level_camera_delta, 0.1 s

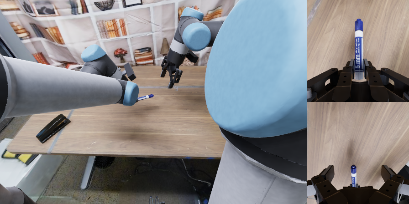R 55 432 547, -29 95 -11, 33 0 -94, 85. L -101 503 506, 40 91 14, 33 0 -94, 16. Camera 633, -1 73 69, 100 1 0

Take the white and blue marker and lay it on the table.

R502500502501501500501 L426510508500500500484
